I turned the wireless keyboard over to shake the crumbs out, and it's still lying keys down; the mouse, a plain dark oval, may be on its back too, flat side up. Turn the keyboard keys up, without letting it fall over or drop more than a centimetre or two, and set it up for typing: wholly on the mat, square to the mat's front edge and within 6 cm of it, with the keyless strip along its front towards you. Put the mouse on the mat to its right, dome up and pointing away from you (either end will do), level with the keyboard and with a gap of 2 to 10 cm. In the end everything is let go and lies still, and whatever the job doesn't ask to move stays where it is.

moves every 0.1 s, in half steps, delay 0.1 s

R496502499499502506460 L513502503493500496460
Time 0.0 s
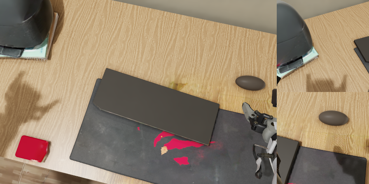C573 R580678296507556583600497494121e563677172 L408642310556524579582501442121e405666200

R494502499499504513460 L526504506486500491460
R491508498498508519460 L547516510479500488460e474484485
R489512498497510523460 L560530513474498484460e474484484
R491510498498506517460 L545530508479502490460
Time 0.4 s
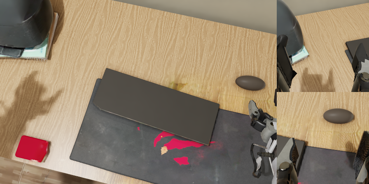C573 R578680295504557582599508490069e561677173 L414644312557528577582487445070e403665199

R491512498500506516460 L541532509482502492460
R491518498498508519460 L546542512479498488460
R491522496496506519469 L552544511479498488467
R491522496496506519486 L550546511481498490483e498498499
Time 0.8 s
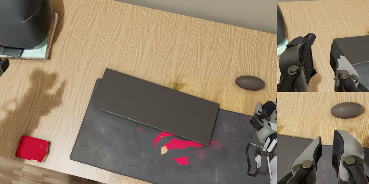C573 R576682295500558581597520486007e556677173 L423652314558535573581472449009e403664199

R491526496496508519500 L548550512481498490500e498498499
R489528496496508519500 L547560510477498491500
R493518497496506511500 L532540507486498493500
R496520499496506511500 L532538507486498493500
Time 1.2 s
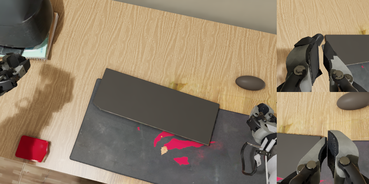C573 R574687294496560580593532480000e552677173 L432662316559541569580460455000e404665200

R491526498498506517500 L538552512482494492500
R491530496496508519500 L545560510481496490500
R495522497496506511500 L532540507488498493500
R493522497496506511500 L528542508486496493500
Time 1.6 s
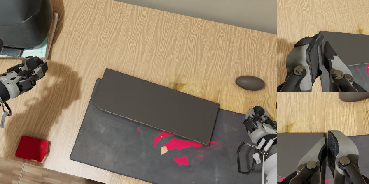C573 R572692293494561579588540476000e549677173 L440672318560546566579451463000e407667202

R491528498496508517500 L533552511482494492500
R489534498496508519500 L541562509480496492500
R494524499496506511500 L528540508488498494500
R493524497494506512500 L528542508488496493500
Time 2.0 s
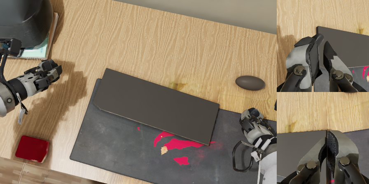C573 R570697293491562578582549471000e546677174 L446682320560551562577443472000e411669204

R491528498495506515500 L531556509482492492500
R491532498496508517500 L541564507478492493500
R496524499497506513500 L528542506487496495500
R493524497495506513500 L528542506487496495500
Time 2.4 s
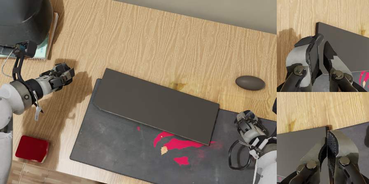C573 R569702293488563576576556466000e543677174 L452693321559555559576437483000e415670206

R494530499493508516500 L528554508480492494500
R490530500493508516500e500500500 L534556504480492492500
R494518499496506511500e507500496 L522534505487494495500
R496516499498504509500 L517530502487494495500
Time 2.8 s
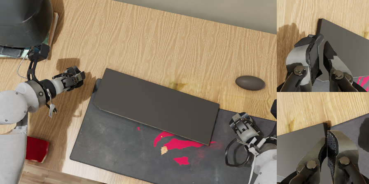C573 R567707293485565575568562460000e542676175 L457703322559560554573432495000e419671209

R496520499496504509500 L515530503487494495500
R496520501494506510500 L516530500487494497500
R496514501496504509500 L513524501489496498500
R496510501498504509500e508502498 L512518499491496498500
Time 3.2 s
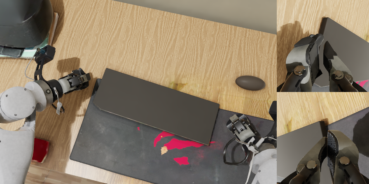C573 R566711292483566573562565456000e542676175 L460708323558563552572430504000e422672211

R498508500499504506500e511502495 L508516500491496498500
R498508500 L506510501495498497500
R498510499497502503500 L504510499494498499500
R496510499497502505500 L506512499491496498500
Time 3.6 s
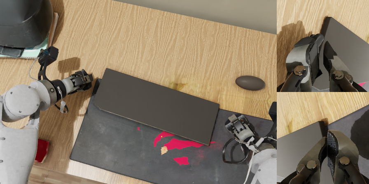C573 R565712293482566573559567454000e542677175 L461711323558565550570430510000e423672212

R494508501497502507500 L508512500491496498500
R497508503497504507500 L506514499491496498500
R499506502 L504508499
Re510502498 L502504500
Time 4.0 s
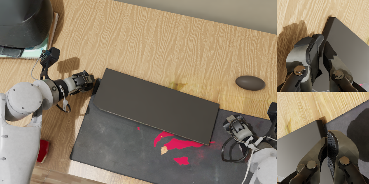C573 R564714293481566572555568452000e542677176 L462713323557567548569429515000e424672213

Re512502497
hold
hold
hold
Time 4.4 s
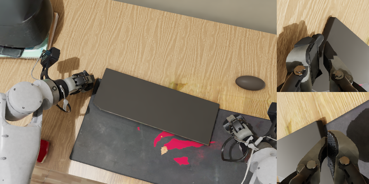C573 R564714293481566573555568452000e543677175 L462713323557567548569429516000e424672213

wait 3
R492508500 L501508494
R485514499 L500514490
R483512498 L498514490
R489512498 L499514494
R492512500 L501514496
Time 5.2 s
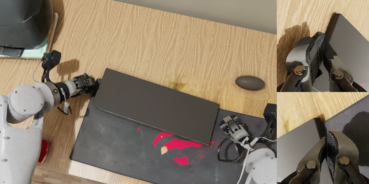C573 R562716293481566572555568452000e542676174 L462716321557567547569430516000e425672212

R492512500e509502496 L501514496
R492510502e512502497 L501512498
R498512499498498500500 L501510498
R498508500 L500508498
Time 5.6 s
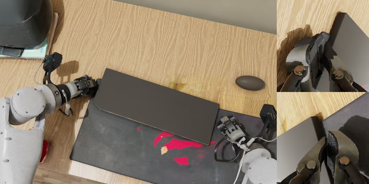C573 R561719293481566572555568452000e543676174 L463718321557567547569429516000e425672212

R500506502 L500508498
L498506500
R502502501 L500506500
hold
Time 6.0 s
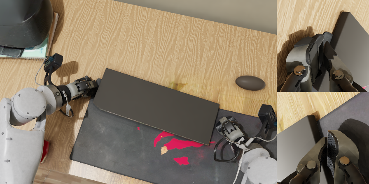C573 R561720292480567572555568451000e543677174 L463719320557567547569430516000e425672212

hold
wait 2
R502502500
R502504500 L500504500
hold
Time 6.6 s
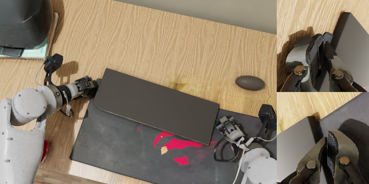C573 R561720293480566572555568452000e543677174 L463720321557567548569429516000e425672212

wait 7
R500502500 L500502498
R498500500 L501500498
R494500501 L505500497
R488498503 L509498496
R484498504 L513498495
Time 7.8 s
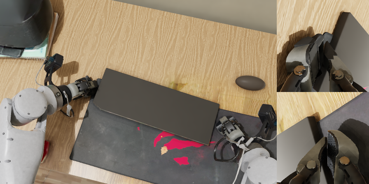C573 R561720293481567572555568451000e543677174 L463719320557567548569430516000e425672211

R481498505 L513498495
R486498503 L515498494
R484498504 L517498494
R481498505e507500494 L519498492
